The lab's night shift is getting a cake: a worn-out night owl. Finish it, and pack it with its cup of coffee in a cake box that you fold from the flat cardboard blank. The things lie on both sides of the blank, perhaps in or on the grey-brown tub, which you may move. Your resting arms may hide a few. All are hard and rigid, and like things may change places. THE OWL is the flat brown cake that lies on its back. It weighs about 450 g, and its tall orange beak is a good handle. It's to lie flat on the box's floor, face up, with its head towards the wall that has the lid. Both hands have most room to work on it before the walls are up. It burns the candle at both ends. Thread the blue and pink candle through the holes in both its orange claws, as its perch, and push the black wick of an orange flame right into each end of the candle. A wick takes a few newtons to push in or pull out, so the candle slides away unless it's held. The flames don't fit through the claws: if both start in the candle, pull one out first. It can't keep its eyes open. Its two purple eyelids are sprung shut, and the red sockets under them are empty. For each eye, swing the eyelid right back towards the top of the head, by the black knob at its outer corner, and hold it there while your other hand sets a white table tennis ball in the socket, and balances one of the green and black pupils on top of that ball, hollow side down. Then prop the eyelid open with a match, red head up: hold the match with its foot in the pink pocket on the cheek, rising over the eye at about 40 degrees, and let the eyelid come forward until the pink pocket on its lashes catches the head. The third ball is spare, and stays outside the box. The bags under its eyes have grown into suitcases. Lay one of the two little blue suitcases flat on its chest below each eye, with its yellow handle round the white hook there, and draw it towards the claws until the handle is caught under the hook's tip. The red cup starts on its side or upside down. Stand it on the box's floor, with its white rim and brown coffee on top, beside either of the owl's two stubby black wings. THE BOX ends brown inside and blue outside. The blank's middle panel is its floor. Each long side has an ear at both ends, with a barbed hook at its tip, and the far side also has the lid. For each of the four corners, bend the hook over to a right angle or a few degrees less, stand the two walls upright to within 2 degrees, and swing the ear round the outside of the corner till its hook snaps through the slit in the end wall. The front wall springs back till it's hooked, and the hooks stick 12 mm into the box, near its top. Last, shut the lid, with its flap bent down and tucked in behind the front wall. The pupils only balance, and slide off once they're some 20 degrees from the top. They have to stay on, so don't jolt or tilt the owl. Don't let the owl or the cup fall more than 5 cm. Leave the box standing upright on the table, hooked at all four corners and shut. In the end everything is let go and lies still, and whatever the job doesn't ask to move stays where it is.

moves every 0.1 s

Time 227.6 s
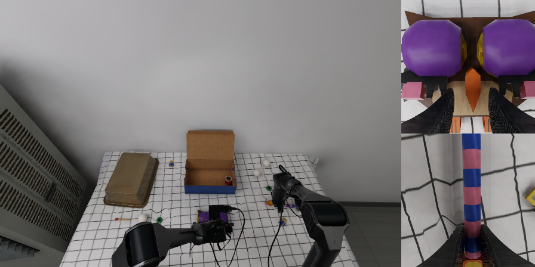C547 R600728342517599498488500401014 L520722313502595531600499495035

R474478493502478502490 L483482497496515505508
R473483490502476502490 L479488498495518506500
R474486488501475502490 L477493499494520507500
R474487489501475502490 L477495498494521506500
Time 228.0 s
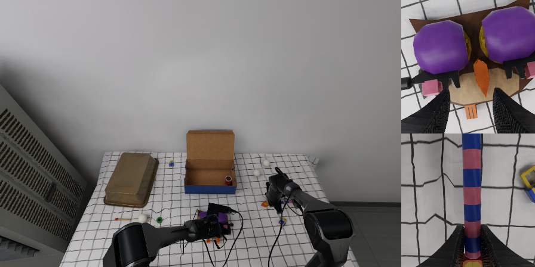C547 R591723339514599503514501401014 L515718312504597524597502475039

R475488490502475502490 L478495498494521505500
R475489489502475502490 L478494497494522504500
R476489489502475502490 L480494496495522503500
R476490489503475502490 L481494496495522502500
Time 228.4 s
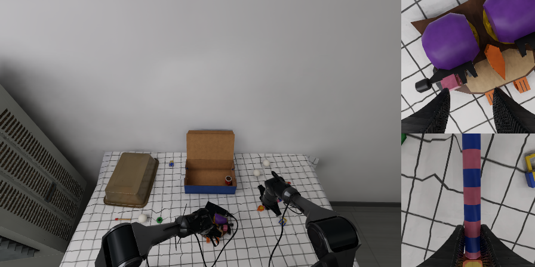C547 R583720335511599506540501408014 L510717311506598517588503452039

R477490489503475501490 L482494495496522501500
R477491489503475501490 L482494495496523500500
R477491490503475502490 L483494495496523499500
R478491490503475502490 L484494494497523499500
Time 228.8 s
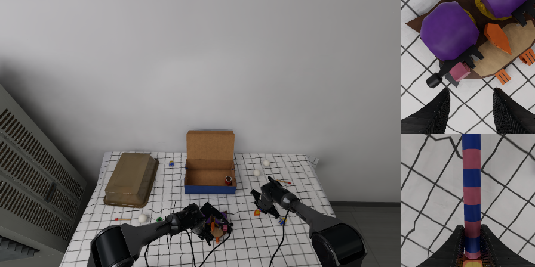C547 R576718331508599509563502422014 L505716309510599510573499432039

R479492489503475502490 L486494494498523498500
R479492489503475502490 L487493494498523497500
R480493488503475502490 L487493494499523496500
R480493489504475502490 L488493494500523496500
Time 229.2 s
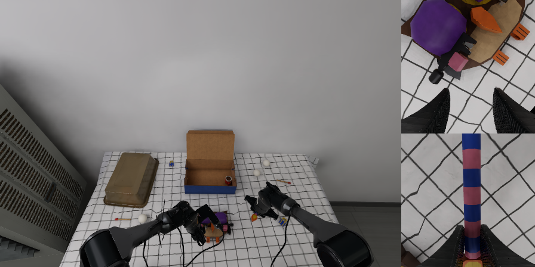C547 R570716327503599511581504442014 L502714308517599504554495416039

R481494489504475502490 L489493494501522495500
R481494489504475501490 L490493494501522495500
R481494489504474501490 L491493494502522494500
R482495489504475502490 L492493494503522494500
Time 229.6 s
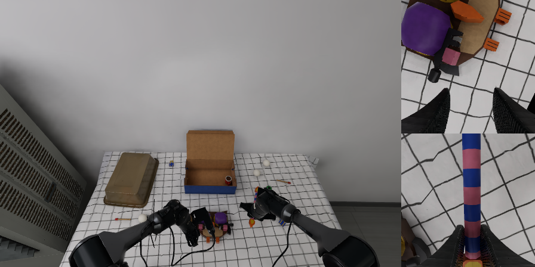C547 R564715323500599513594505466014 L499712306524597501531493405039

R488496493503483502490 L493495495502515496500
R489496494503484502490 L494495496503514496500
R489496495503485501490 L494495496503512496500
R489496495503485501490 L494495496503513497500
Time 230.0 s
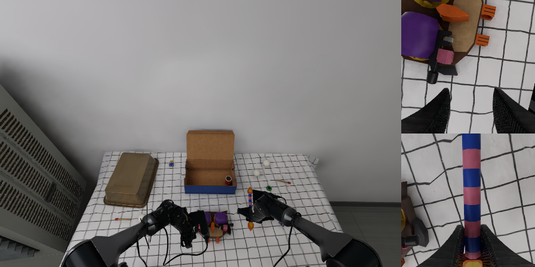C547 R561715320497599513598505483014 L498711306529596500515495401039

R491496497503489502490 L496496497502509498500
R492496497503490502490 L496496498502508498500
R492497497503489502490 L496496497502508497500
R491497497503488502490 L495496497503509497500
